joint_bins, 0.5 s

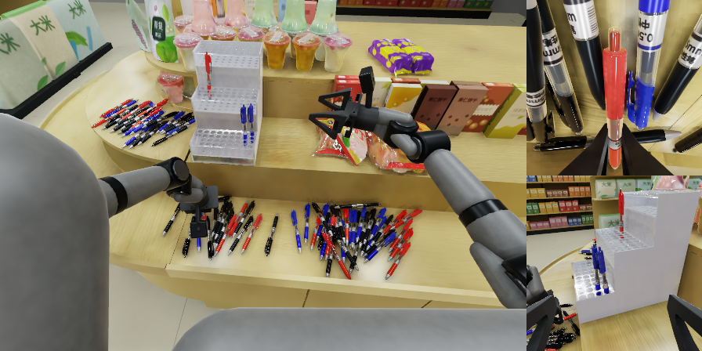R joints -16 29 -10 -95 34 6 -56, 624 -74 323, 38 93 0, 93 -38 -1, 89. L joints -38 35 -55 -66 -91 -35 -29, 548 239 21, 32 4 -95, -12 99 0, 10. Torso joints 537. Base. Camera 65 59 661, 70 0 -72, 0 -100 0

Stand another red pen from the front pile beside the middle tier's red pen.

128 128 128 128 128 128 128 252 125 143 126 105 154 128 116 0 128 128 128 128
